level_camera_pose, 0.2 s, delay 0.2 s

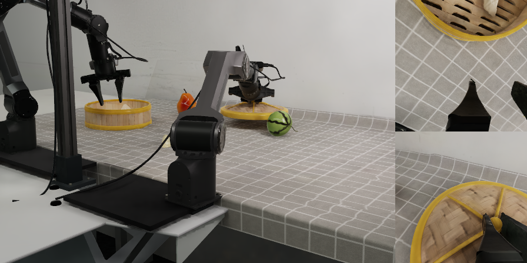R 183 253 1599, 22 51 83, 97 1 -25, 15. L -258 227 1454, 14 98 13, 99 -14 0, 49. Camera 336, 0 22 98, 100 0 0
R546563650522551583597501475015 L436557614514598513599486500049

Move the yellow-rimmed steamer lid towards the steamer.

R546563650522550584597501475000
